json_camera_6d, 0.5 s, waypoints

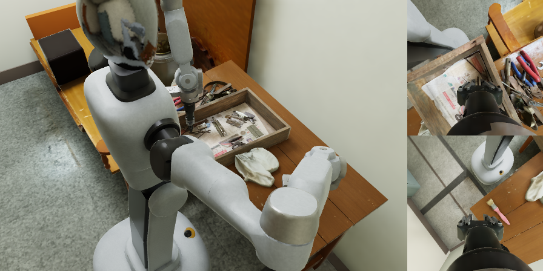R 303 304 1045, -1 76 65, 10 -65 75, 39. L -58 -29 1463, 1 66 76, -7 -75 65, 18. Camera 1130, 0 -65 -76
{"right": {"position": [0.303, 0.304, 1.045], "rotation": [-0.995, -0.071, 0.068, 0.098, -0.650, 0.754], "gripper": 0.039}, "left": {"position": [-0.058, -0.029, 1.463], "rotation": [-0.998, 0.054, -0.040, -0.067, -0.753, 0.654], "gripper": 0.018}}

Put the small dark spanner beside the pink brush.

{"right": {"position": [0.301, 0.306, 1.045], "rotation": [-0.995, -0.074, 0.065, 0.098, -0.645, 0.758], "gripper": 0.040}, "left": {"position": [-0.059, -0.018, 1.478], "rotation": [-0.997, 0.056, -0.053, -0.076, -0.753, 0.653], "gripper": 0.018}}
